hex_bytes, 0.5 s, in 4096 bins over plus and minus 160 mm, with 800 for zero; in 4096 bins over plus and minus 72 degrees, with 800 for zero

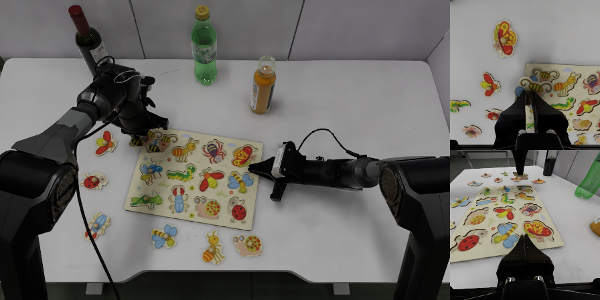R 80 830 350, -85 46 24, 28 0 96, 0. L -190 785 418, 0 100 2, 99 0 -12, 11. Camera 847, 1 90 43, 100 -1 0

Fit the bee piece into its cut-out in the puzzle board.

7FE8067FD800800800FFF8038C88BB81C7F9797FFF
